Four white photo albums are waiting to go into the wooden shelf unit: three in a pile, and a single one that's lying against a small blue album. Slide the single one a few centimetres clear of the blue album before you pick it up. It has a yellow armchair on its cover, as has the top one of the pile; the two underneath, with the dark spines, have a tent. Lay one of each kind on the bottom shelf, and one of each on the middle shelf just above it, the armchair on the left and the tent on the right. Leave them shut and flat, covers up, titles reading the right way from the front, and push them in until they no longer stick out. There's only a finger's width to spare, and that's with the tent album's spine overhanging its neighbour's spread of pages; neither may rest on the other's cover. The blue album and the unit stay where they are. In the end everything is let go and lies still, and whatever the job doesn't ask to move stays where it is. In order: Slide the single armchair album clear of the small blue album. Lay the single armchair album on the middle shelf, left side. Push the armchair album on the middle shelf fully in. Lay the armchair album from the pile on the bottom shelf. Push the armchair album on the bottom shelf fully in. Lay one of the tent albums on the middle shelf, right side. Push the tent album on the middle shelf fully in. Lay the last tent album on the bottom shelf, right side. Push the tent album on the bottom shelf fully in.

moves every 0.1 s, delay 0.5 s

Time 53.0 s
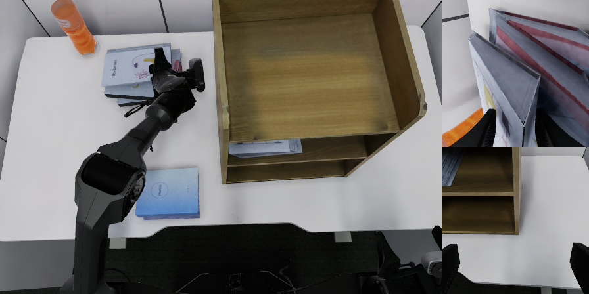C571 R586672266490550586599502511099 L457715373464570561510568428033

L503463498508500501490
L503459497509500502490
L499451485509508497490
L494446474509516491490
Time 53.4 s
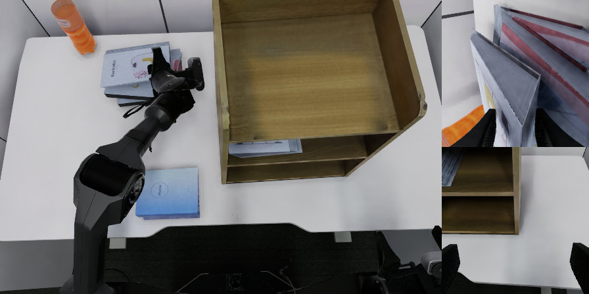C571 R586672266490550586599502511099 L456714372464569562512570429033

L492447456507520490490
L493450445506522491490
L495458436504520495490
L497465432503518499490
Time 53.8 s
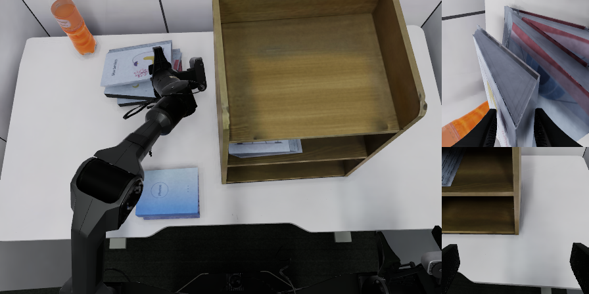C571 R586672266490550586599502511099 L458709370464567565512573432031

L502469431502517500490
L506471430502516500490
L510473428502518501490
L510476427503519501490
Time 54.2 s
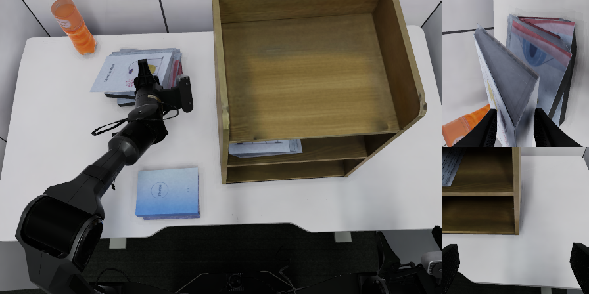C571 R586672266490550586599502511099 L456696352485567573506574433031

L506479425504520501490
L503482424504520500490
L505483425503523499490
L508484426503526498490
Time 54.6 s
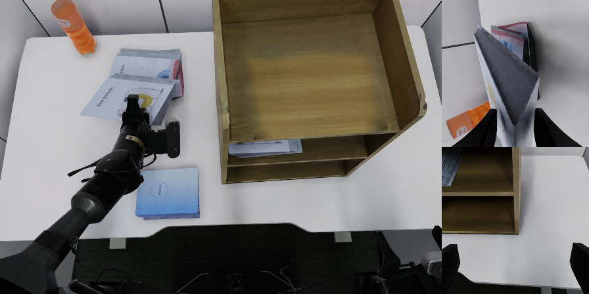C571 R586672266490550586599502511099 L456689327498568573495573432031

L511485437501525498490
L511487447500523498490
L509487463500518498490
L507488474500514498490
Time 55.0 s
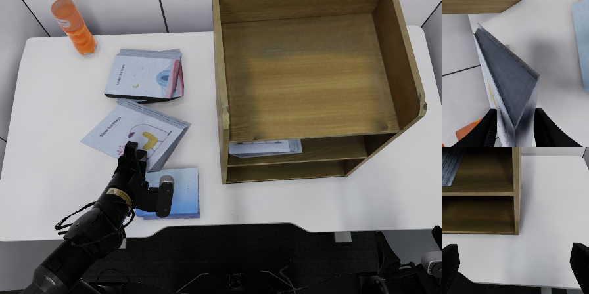C571 R586672266490550586599502511099 L459684301513567573480574436031

L506489487501509498490
L505488496502505497490
L506486500503503496490
L506485502504502496490
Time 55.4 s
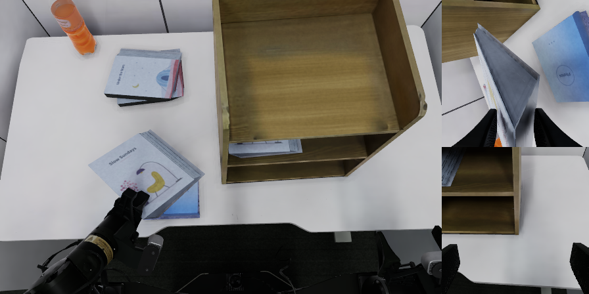C571 R586672266490550586599502511099 L462682279533568566465574442031

L506484503504502495490
L505484504504501495490
L505486503504502496490
L505490502503502497490
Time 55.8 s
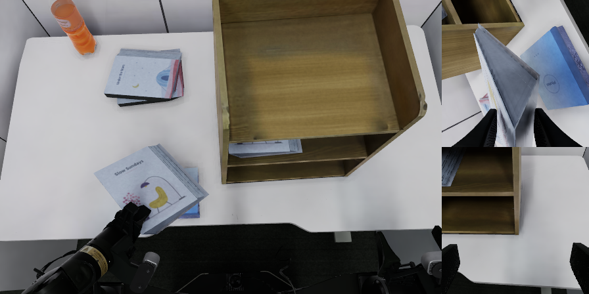C571 R586672266490550586599502511099 L463683274537571560459571443031

L503494501
L501498501
hold
hold
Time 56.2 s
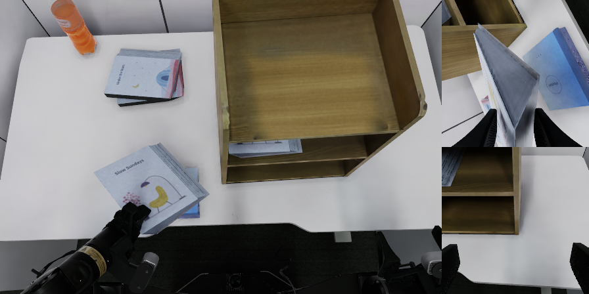C571 R586672266490550586599502511099 L463681274539569561459572444031

hold
hold
hold
L500498495502503499490
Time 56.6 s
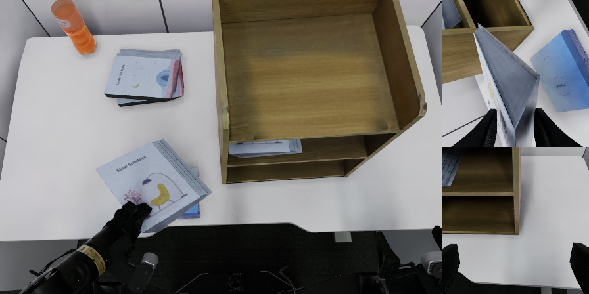C571 R586672266490550586599502511099 L464679275541567562460574446031

L501495490503506498490
L502493481506513498490
L501494474507518499490
L498492461508525500490
L495489450507529500490
